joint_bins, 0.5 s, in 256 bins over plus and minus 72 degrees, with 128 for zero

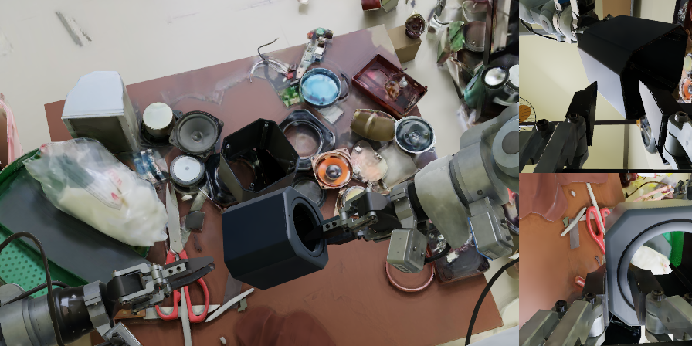R joints -126 -29 44 120 -25 16 14, 302 -92 184, 13 79 -60, 28 55 79, 18. L joints 28 -25 50 -94 69 -38 -51, 310 57 215, 0 -100 -1, 0 1 -100, 36. Camera 111 57 1025, 34 -12 -93, -34 -94 0

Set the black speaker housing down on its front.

101 127 141 104 97 136 182 0 128 128 128 128 128 128 128 87
